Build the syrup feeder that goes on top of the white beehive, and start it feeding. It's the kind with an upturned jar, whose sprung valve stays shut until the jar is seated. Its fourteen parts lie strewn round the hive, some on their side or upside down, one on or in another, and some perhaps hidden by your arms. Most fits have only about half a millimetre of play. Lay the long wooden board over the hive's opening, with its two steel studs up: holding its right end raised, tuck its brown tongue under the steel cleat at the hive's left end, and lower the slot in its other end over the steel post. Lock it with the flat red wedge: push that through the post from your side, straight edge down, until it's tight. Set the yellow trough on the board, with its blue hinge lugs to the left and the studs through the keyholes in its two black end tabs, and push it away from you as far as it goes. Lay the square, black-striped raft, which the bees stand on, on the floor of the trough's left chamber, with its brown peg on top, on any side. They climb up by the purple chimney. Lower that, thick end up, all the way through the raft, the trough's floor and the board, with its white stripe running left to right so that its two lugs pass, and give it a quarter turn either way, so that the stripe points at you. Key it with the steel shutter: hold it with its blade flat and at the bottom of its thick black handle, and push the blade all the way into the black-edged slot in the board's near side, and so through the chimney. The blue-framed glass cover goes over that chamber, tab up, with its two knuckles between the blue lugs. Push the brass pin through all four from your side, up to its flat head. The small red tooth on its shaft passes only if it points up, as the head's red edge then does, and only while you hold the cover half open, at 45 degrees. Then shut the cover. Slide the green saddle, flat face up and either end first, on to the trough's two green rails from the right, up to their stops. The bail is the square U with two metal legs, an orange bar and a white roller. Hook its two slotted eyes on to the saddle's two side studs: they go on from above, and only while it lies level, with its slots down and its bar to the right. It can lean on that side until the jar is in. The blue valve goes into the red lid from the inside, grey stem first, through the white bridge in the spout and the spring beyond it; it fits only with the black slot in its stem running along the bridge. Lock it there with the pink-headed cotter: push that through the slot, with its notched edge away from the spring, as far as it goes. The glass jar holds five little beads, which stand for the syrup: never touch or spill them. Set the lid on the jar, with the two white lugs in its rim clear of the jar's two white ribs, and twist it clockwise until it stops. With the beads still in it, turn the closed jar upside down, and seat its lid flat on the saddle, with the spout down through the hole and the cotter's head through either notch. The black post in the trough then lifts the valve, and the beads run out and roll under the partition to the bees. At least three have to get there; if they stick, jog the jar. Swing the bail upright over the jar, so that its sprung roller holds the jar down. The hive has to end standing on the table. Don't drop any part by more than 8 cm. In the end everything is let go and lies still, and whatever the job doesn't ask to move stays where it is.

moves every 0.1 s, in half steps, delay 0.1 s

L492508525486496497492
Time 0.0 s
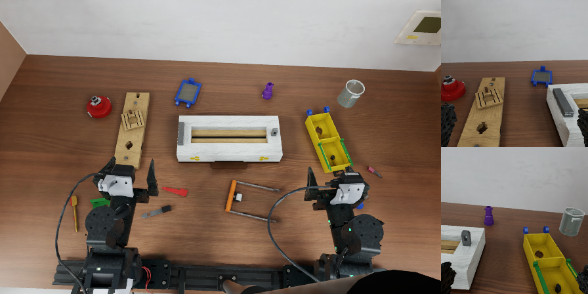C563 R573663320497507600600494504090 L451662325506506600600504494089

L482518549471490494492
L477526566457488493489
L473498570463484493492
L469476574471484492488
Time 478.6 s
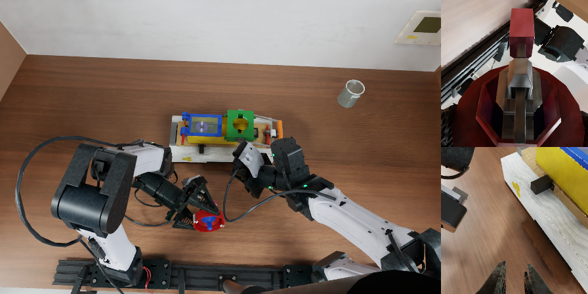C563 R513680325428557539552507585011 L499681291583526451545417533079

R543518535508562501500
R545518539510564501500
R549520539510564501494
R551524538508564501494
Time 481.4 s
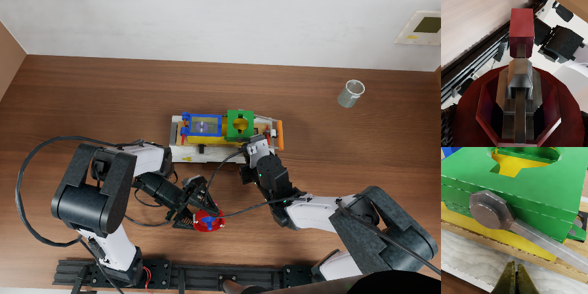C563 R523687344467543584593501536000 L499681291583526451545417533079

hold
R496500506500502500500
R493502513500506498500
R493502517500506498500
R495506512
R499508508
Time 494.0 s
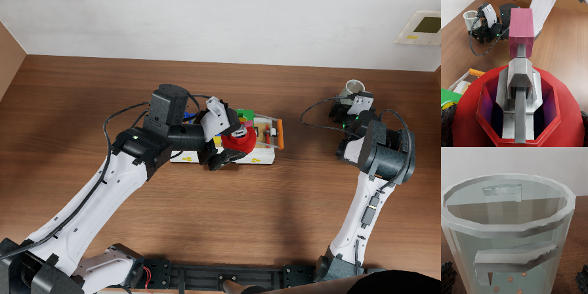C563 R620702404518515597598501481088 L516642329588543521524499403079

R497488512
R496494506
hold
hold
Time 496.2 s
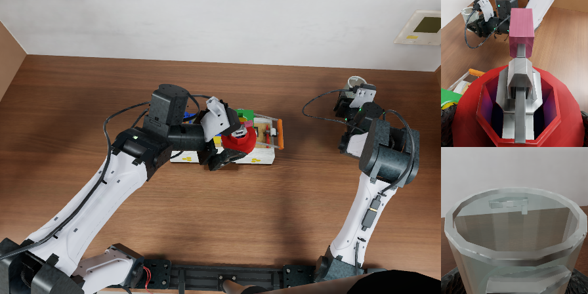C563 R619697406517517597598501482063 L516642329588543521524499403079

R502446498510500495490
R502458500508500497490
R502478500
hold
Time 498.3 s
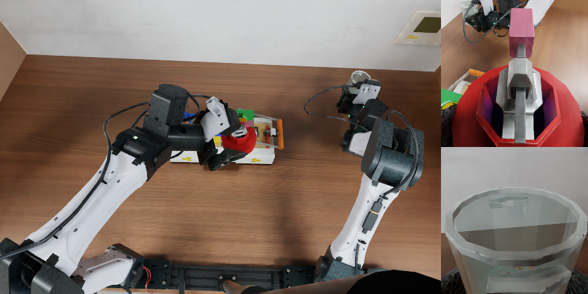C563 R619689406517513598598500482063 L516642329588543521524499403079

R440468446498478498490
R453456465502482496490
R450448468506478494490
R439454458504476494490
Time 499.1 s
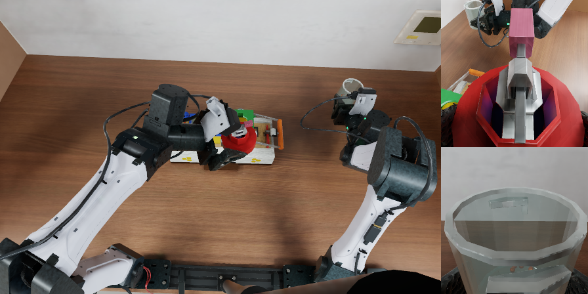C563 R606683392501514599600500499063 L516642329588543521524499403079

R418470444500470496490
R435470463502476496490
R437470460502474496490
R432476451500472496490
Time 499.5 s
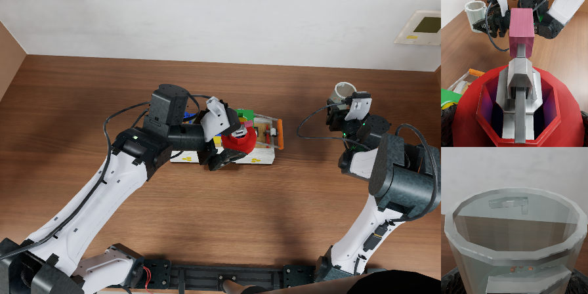C563 R597679385491514599600500509063 L516642329588543521524499403079

R421476440500468496490
R437482458500474496490
R435486457500474496490
R430490449496474496490
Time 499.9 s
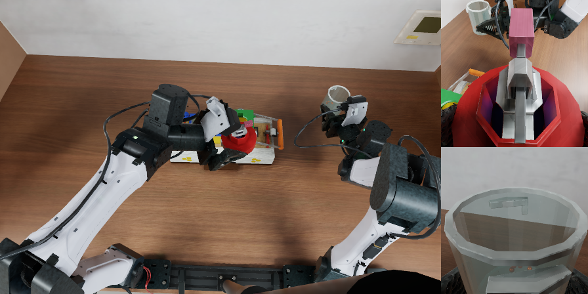C563 R590675378481513597598499519063 L516642329588543521524499403079

R419488438496470496490
R437486454500476496490
R439488454500474496490
R434496447496472498490
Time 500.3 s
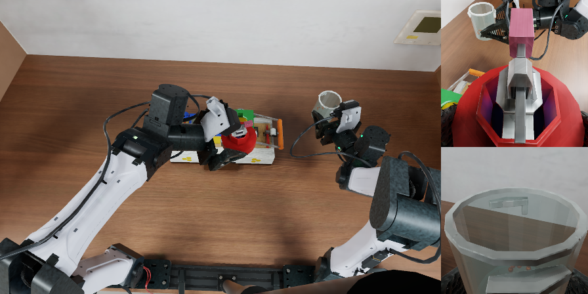C563 R581672371471514595595498530063 L516642329588543521524499403079

R421492436496468496490
R436492452500474496490
R436492450500474496490
R434500443498474498490
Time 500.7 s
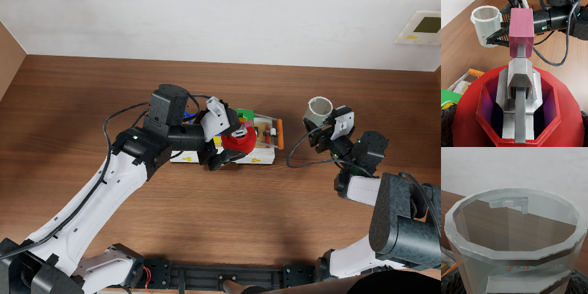C563 R573669363460515591591497540063 L516642329588543521524499403079

R423496431498470498490
R440496450498476498490
R440500450498476498490
R436502445496474498490
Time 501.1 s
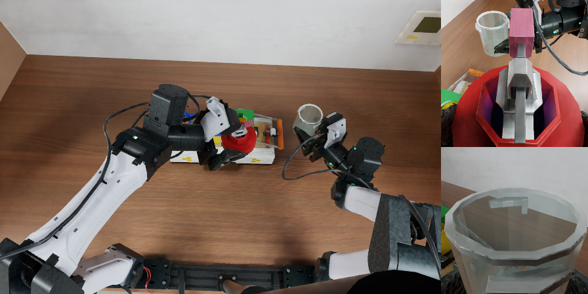C563 R564667355451515586587497550063 L516642329588543521524499403079

R425502431496468498490
R444500448498476498490
R442502448500476498490
R438508442496474496490
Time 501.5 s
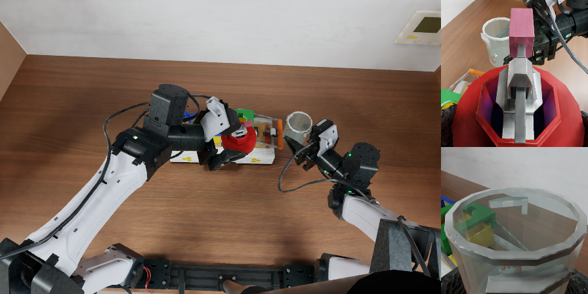C563 R555665347441515580580496560063 L516642329588543521524499403079

R427508431494470496490
R446504448498476498490
R446504448500476498490
R440512442496474498490
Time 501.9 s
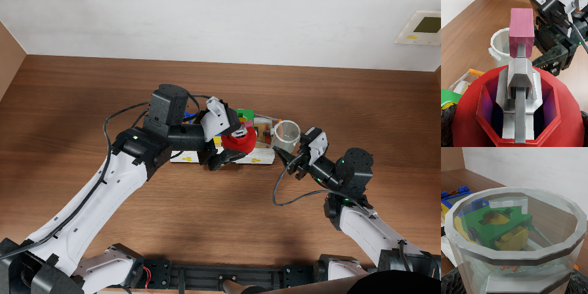C563 R546663339433516572573495569063 L516642329588543521524499403079

R429512429496470498490
R448510448496478498490
R448514452496478498490
R442516450494478498490
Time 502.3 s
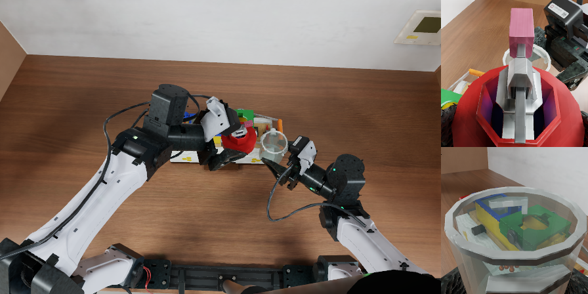C563 R537662331425516564564495577063 L516642329588543521524499403079

R438520446494478496490
R453518457494484496490
R463518481494492496490
R466520496494496498490
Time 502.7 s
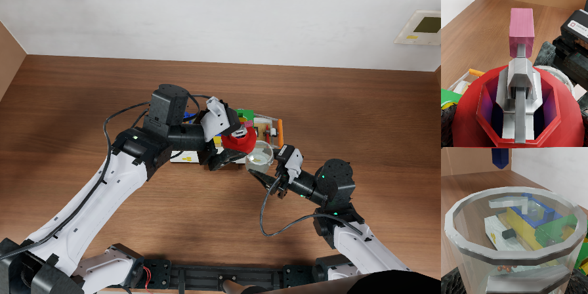C563 R527662324418517554554494584063 L516642329588543521524499403079

R468520504494498498490
R480522507490500499490
R485516509490502499490
R483508513494502498490
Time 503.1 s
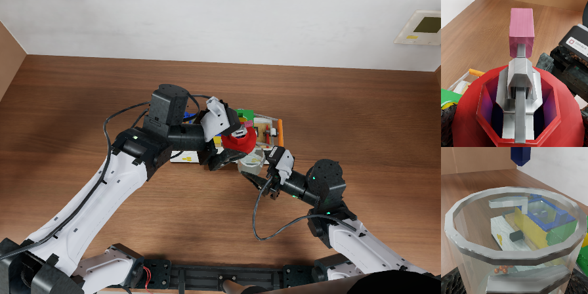C563 R523664324417518552552495585063 L516642329588543521524499403079

R481504513
R481498517
R479492520
R479492520
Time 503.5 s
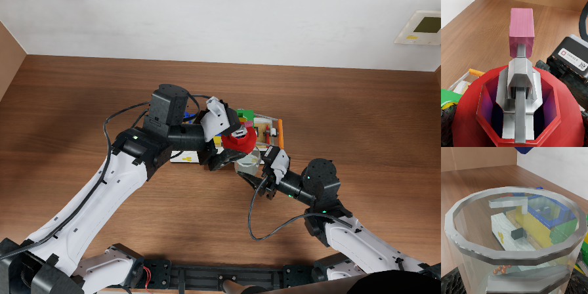C563 R521666325417519552553496585063 L516642329588543521524499403079

R485494517
R489494513
R493494511
R493494509
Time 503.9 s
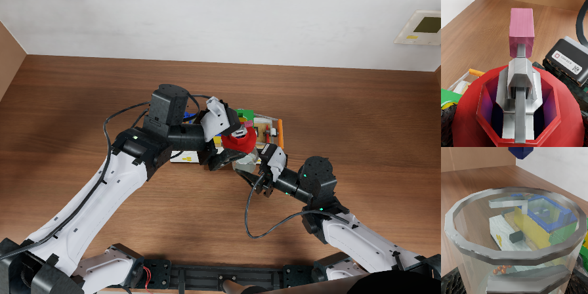C563 R520665326417520553553496585063 L516642329588543521524499403079

R493494509
R493494509
R492496507
R496498502
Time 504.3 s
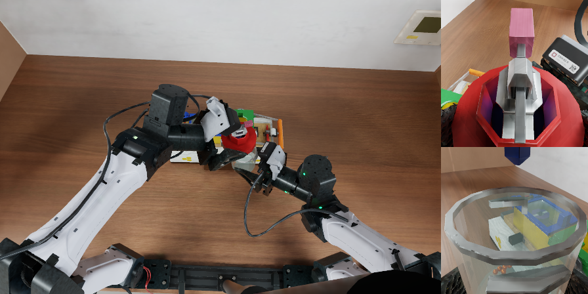C563 R519665327417519553553496585063 L516642329588543521524499403079

hold
hold
hold
L500508500
L500516502
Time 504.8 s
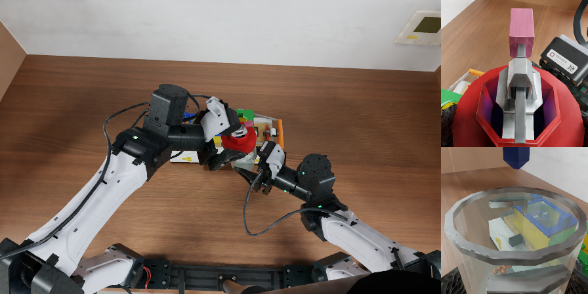C563 R519665327417519553553496585063 L516642329588543521524499403079

L498522502
L498520500
L498518500
L498520502
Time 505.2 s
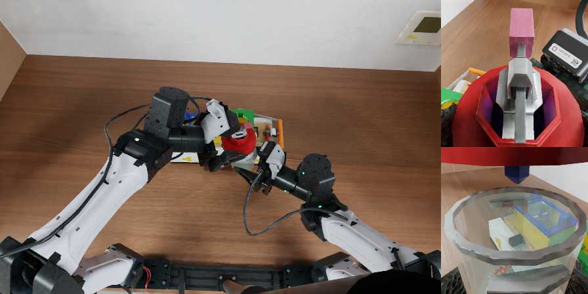C563 R519665327417519553553496585063 L516644329588543521524499403079

L498524502498500498490
L498524502
L496520502
L498512502
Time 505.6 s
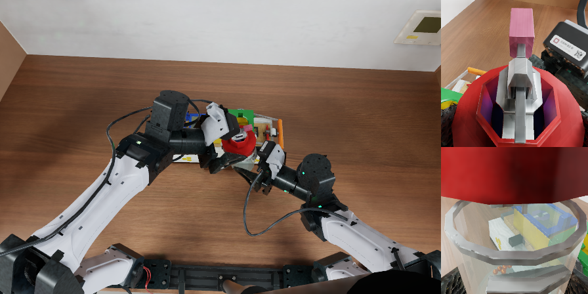C563 R519665327417519553553496585063 L516646329588542521523500403079

L498508502
L498510502
L498510504
L498510502
L498508502
L498508502
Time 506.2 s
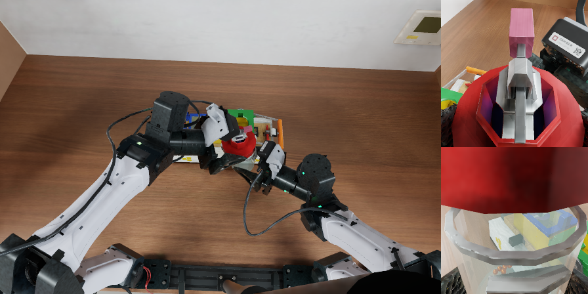C563 R519665327417519553553496585063 L516646329589542521523500403079

L498506502
L498504502
L498504504
L498504504
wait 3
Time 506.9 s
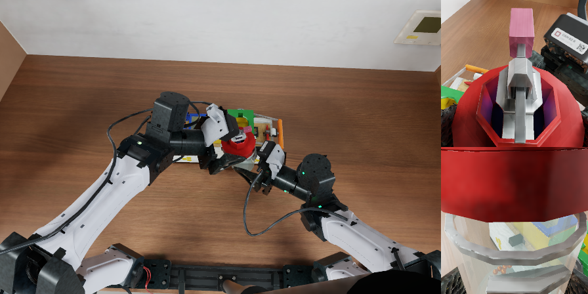C563 R519665327417519553553496585063 L516647329588542520523499403079

hold
L506500496
L512500493
L512500493
L513502491
L515504489500498504490
L513504491
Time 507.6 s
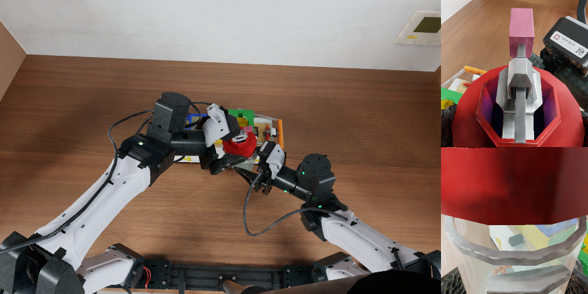C563 R519665327417519553553496585063 L517647329589542520523498403079

L510506495
L508508495
L508506495
L506504496
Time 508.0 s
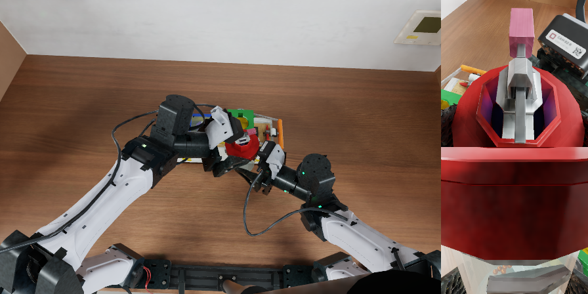C563 R519665327417519553553496585063 L518648328588543520524497403079

L504500498
hold
L504498498
L504498498
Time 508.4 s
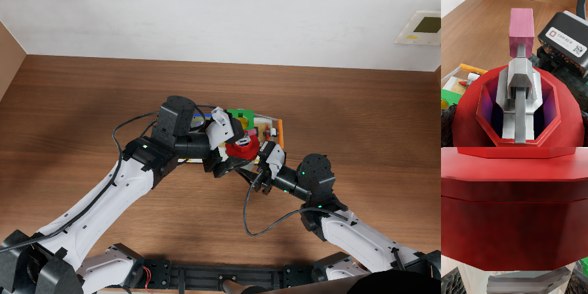C563 R519665327417519553553496585063 L519649328588543520524497403079

hold
hold
hold
L500496498
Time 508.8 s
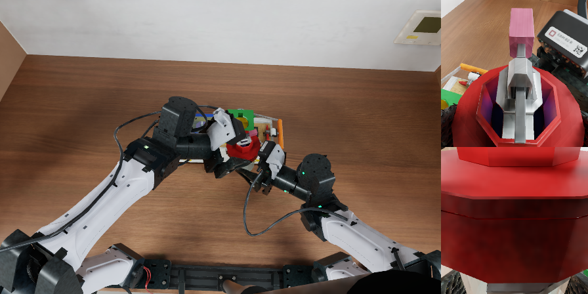C563 R519665327417519553553496585063 L519649328588544521524498403079

L500496498
L500496498
L500496498
L498498500
L496502502
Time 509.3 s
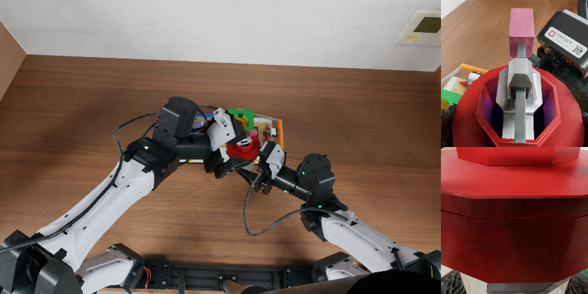C563 R519665327417519553553496585063 L519649328587543521525499403079

L498504502
L498506502
L500506500
L500508500
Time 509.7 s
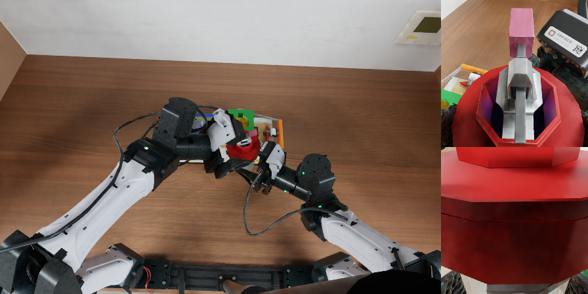C563 R519665327417519553553496585063 L519649328588543522525499403079

L500510500
L502508500
L500508498
L500506500
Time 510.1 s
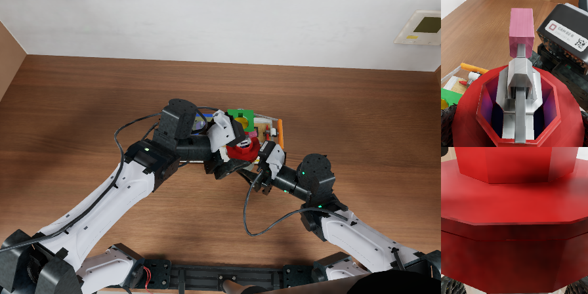C563 R519665327417519553553496585063 L519650328588543522524499403079

L500504500
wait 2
L500504500
L502506500
L502510500
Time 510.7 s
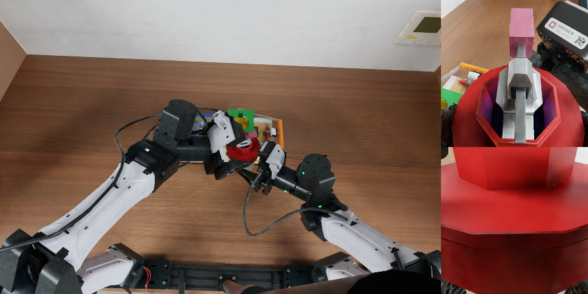C563 R519665327417519553553496585063 L519651328588543522524499403079

L502512500
L500512500
L500514500
L500514502
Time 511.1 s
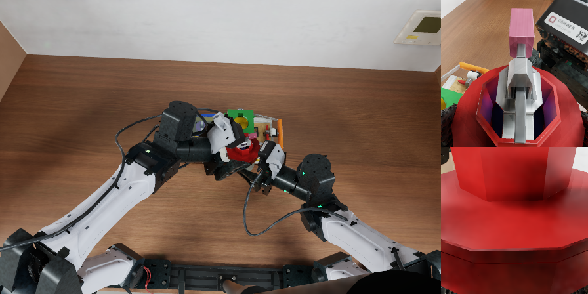C563 R519665327417519553553496585063 L519652328588543522524499403079

L502514500
L502514500
L502516502
L500514502
